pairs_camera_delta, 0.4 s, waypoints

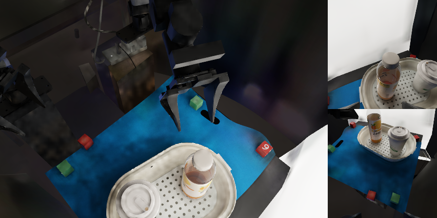R -297 20 578, 75 56 36, -36 80 -48, 74. L 68 27 566, 26 96 -10, -95 24 -17, 74. Camera 670, 0 -54 -84

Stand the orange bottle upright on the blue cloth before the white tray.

L: position x=-8 y=+25 z=+3 rotation rx=+0.4 ry=+1.9 rz=+2.2
